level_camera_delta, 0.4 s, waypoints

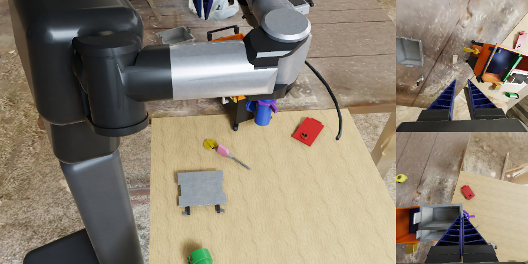R 221 611 845, 47 87 18, 35 1 -94, 4. L 18 655 1144, 9 98 -16, 64 -18 -75, 30. Camera 895, 0 73 69, 100 0 0

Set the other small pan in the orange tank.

R484513547500495499496 L479513527500475504499
